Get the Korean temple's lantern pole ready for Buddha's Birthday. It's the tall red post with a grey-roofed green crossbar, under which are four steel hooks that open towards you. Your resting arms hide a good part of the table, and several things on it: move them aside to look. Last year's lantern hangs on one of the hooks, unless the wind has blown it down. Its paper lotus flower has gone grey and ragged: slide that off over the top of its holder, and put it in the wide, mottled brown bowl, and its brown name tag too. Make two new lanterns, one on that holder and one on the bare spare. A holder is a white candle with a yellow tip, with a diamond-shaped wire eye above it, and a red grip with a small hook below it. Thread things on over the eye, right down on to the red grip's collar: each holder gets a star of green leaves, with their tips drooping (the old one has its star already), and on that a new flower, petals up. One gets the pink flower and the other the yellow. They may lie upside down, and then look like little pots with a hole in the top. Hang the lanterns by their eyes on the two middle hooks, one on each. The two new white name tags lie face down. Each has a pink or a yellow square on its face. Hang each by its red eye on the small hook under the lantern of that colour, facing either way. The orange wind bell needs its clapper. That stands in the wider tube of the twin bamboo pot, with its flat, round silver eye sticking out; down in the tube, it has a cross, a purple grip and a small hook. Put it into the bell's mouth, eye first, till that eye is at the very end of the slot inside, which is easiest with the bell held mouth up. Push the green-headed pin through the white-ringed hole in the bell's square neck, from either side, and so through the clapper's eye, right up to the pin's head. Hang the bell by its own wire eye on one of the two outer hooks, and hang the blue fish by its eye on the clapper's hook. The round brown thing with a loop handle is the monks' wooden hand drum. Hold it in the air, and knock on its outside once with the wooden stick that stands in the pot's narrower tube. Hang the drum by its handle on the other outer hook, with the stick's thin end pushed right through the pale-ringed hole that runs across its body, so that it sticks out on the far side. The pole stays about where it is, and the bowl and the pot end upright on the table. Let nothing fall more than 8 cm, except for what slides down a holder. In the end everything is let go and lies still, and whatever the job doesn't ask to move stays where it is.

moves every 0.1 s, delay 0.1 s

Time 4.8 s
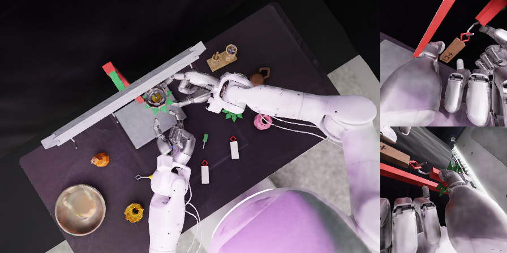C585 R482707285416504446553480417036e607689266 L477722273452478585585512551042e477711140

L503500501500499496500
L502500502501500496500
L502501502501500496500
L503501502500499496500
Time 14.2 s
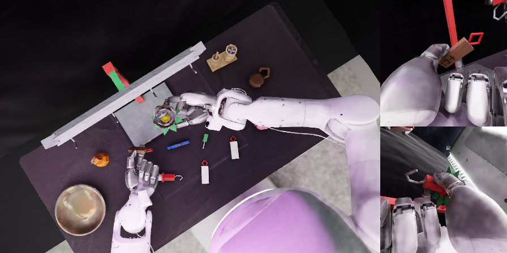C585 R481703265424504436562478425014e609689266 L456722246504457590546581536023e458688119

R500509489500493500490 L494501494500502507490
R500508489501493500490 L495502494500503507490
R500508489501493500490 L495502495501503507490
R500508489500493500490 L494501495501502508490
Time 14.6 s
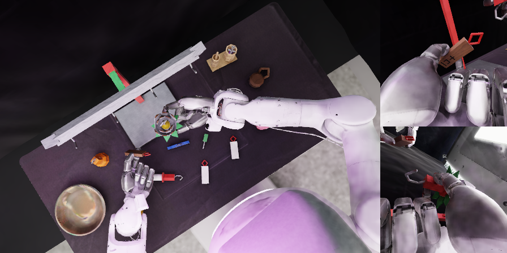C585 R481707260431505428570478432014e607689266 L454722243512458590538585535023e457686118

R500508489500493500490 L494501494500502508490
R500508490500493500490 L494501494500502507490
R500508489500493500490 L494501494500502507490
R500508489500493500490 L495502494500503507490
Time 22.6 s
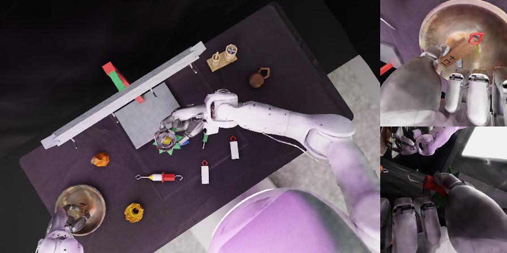C585 R482715251448505415583478448014e602704255 L403754188534594506407532520023e449666115

hold
hold
hold
hold
L500500500500500501522
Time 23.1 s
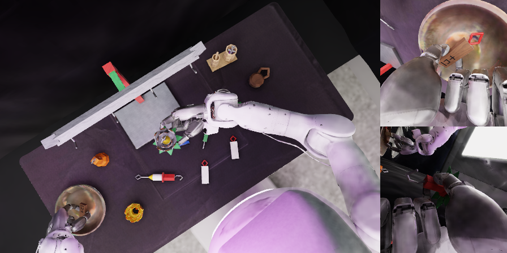C585 R482715251448505415583478448014e602704255 L403754189533594506407531520024e450666116

L500500500500500501522
L500500499500500500513
hold
hold
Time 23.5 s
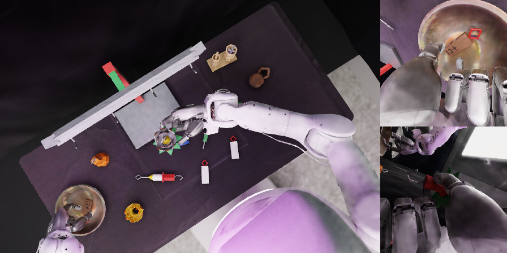C585 R482715251448505415583478448014e602704255 L403754188533594506407531520039e450666115

hold
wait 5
L497491500
L494482499
L491477499
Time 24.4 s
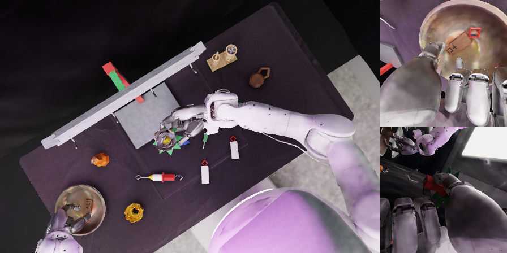C585 R482715251448505415583478448014e602704255 L402751188533594506407531520039e449665115

L490475499
L494484499500500500540
L499494500500500500540
L501498501500500500518
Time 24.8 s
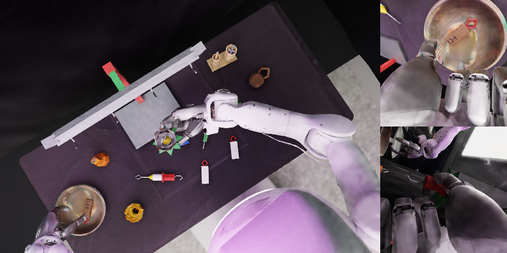C585 R482715251448505415583478448014e602704255 L400744188533594506407532520077e449662114

hold
hold
hold
L510495512504502498500e500500501
L536482541514509491500e499499502
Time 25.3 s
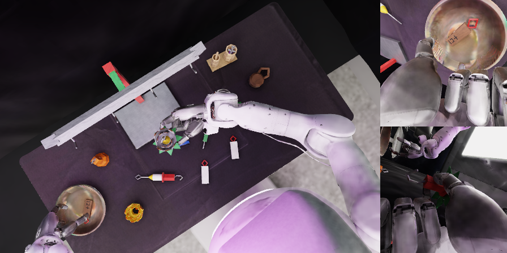C585 R482715251448505415583478448014e602704255 L402743190535593508408532522079e449662114

L565465566524516484500e498499504
L579451569528519482500e498499504
L573449554525518483500e498498503
L548464531517512489500e499499503
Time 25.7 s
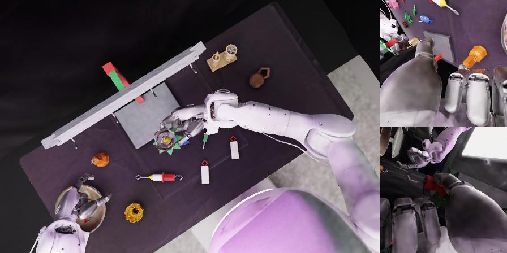C585 R482715251448505415583478448014e602704255 L433724217562574528428538558079e449662115

L518486511507504496500e500500500
L502498502
hold
hold
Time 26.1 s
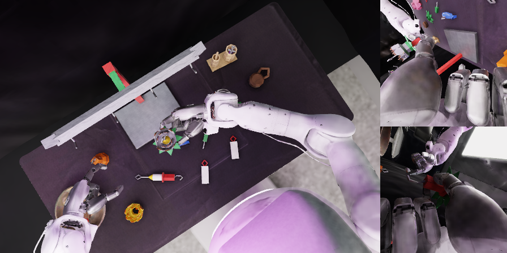C585 R482715251448505415583478448014e602704255 L437721220565570530432537563079e448663117

hold
L507496508503503500500e499503504
L524486528512510498500e497510515
L543472547521518496500e495518528
L557463553526523495500e495521537
L562459547527524494500e496519540
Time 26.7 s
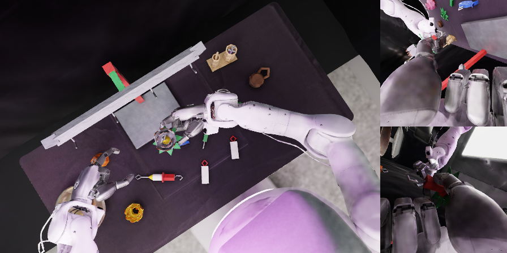C585 R482715251448505415583478448014e602704255 L454710238576557530452518586079e447667125

L555463534523522495500e498515535
L535477518514514498500e500509523
L513492506505505500500e500503508
L502498501
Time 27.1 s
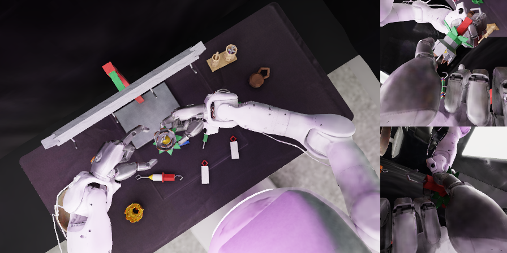C585 R482715251448505415583478448014e602704255 L470700247584548525472500596079e446672136

hold
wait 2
L504500502500501499500
L508500504
L508500504499502499500
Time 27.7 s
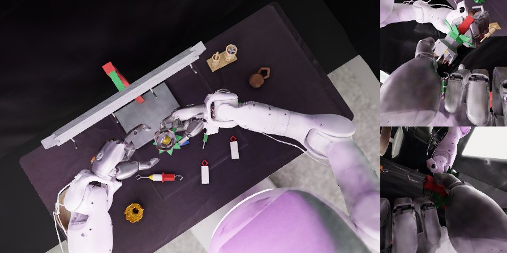C585 R482715251448505415583478448014e602704255 L471699248585547524473500596079e446673137

L507500504
L507500503499501499500
L505500502
L504500501
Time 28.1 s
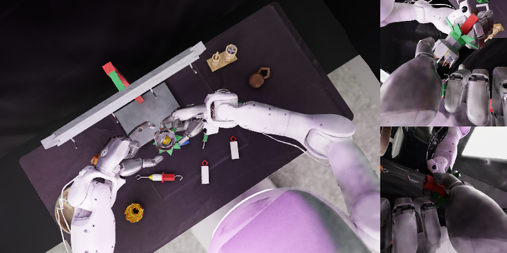C585 R482715251448505415583478448014e602704255 L474699250586546522475501597079e446673139

L505500501
L505500502499501500500
L504500502
L504500501e502507501
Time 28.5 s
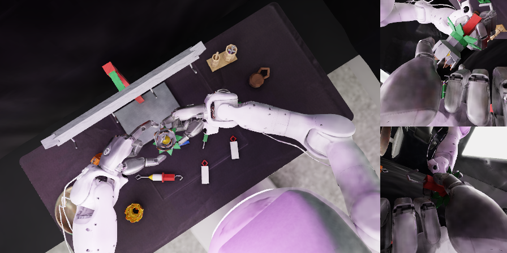C585 R482715251448505415583478448014e602704255 L476699250586547521475502597079e447674139

L504501501e503508500
L504502501
L503501500
L503500500
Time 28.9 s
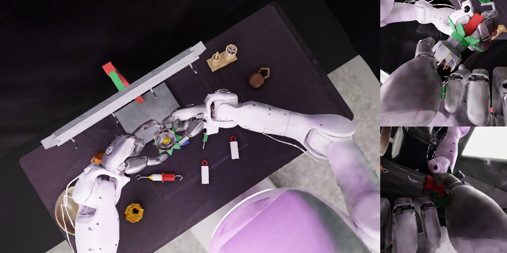C585 R482715251448505415583478448014e602704255 L477699251586547521476502597079e447676140

L503500501
L503500501
L503500501
L503501501
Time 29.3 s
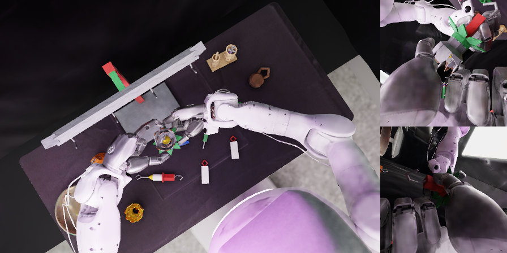C585 R482715251448505415583478448014e602704255 L478699251586547521476502597079e447676140

L504501501
L504500501
L503500500
L501501500500500499485
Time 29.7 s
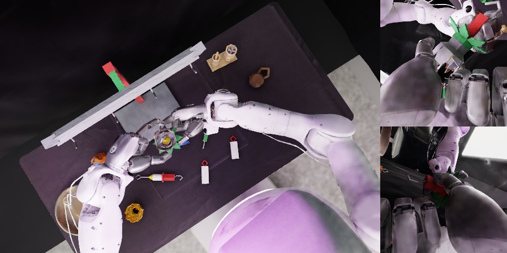C585 R482715251448505415583478448014e602704255 L480699251586547521476502597079e447676140

L500501500500500499485
L500500500500500500495
hold
hold
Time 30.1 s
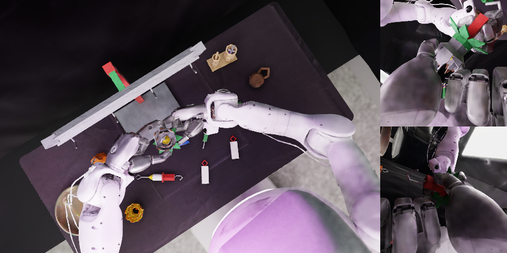C585 R482715251448505415583478448014e602704255 L480699251586546521476502597066e447676140

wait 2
L500500500500500500471
L500500500500500500471
L500500500500500500483
L500500500500500500483
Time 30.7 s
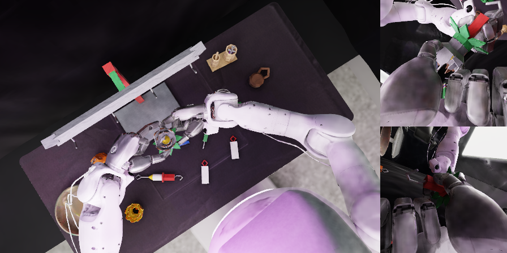C585 R482715251448505415583478448014e602704255 L480699251586546521476502597057e447676140

L500500500500500500483
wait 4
L500493500
L500486500
L499483500
L499483500
L499481500
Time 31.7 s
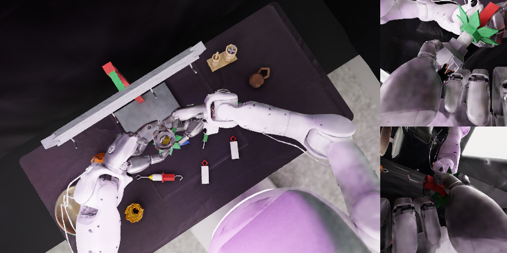C585 R482715251448505415583478448014e602704255 L480691251586546521475502597057e446674140

L499479500
L499473501
L499468501
L499467500
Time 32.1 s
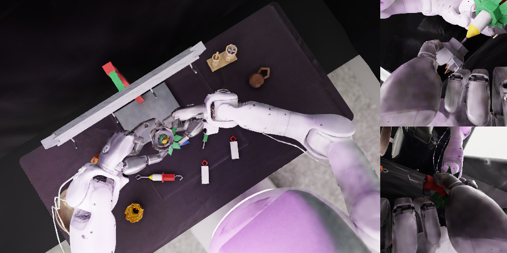C585 R482715251448505415583478448014e602704255 L479681252586546521475502597057e446671140

L499467500
L499481500
L500496500
hold
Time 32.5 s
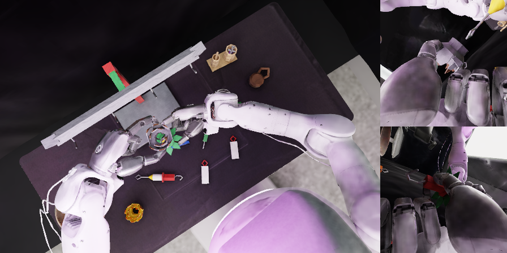C585 R482715251448505415583478448014e602704255 L479672252586546521476502597057e445668140

hold
L498500497500501502490e499496498
L493500489502502509490e497486491
L486500479504503516490e496474481
L479501470505504519490e497468473
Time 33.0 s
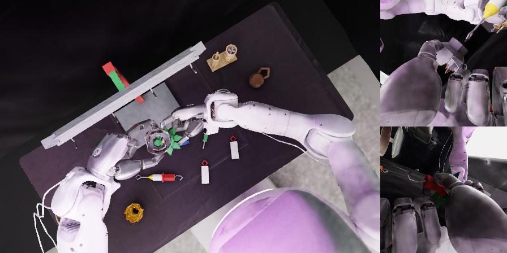C585 R482715251448505415583478448014e602704255 L476673247580557520479496598057e444662135

L474501463505504520490e501467466
L473502459504503518490e505471463
L475502459503503515490e508479465
L481502465502503511490e508487472
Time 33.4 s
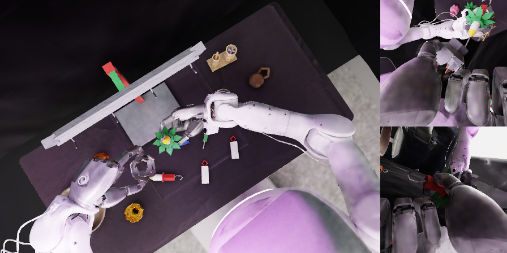C585 R482715251448505415583478448014e602704255 L464675230563576519487486598057e445651123

L490501479501502506490e506494483
L496500492e502498494
hold
hold
